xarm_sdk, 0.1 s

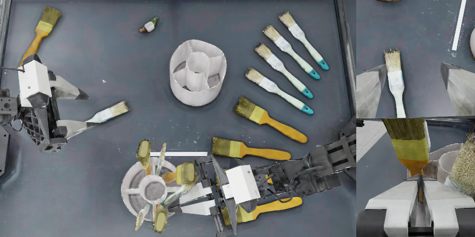R -119 2 112, -26 96 -13, 97 26 0, 0. L 66 184 132, 17 -75 -64, -96 -28 7, 57. Camera -148 -4 822, 28 0 -96, -1 -100 0
right.set_servo_cartesian([-119.1, 1.7, 112.2, 179.2, -82.6, 105.8])
right.set_gripper_position(0)
left.set_servo_cartesian([66.1, 184.1, 132.4, 173.9, -49.7, -69.0])
left.set_gripper_position(781)

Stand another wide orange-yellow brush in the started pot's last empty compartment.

right.set_servo_cartesian([-116.0, -8.9, 85.2, 180.6, -78.0, 104.3])
left.set_servo_cartesian([89.9, 194.2, 129.3, 176.8, -44.7, -65.8])
left.set_gripper_position(786)
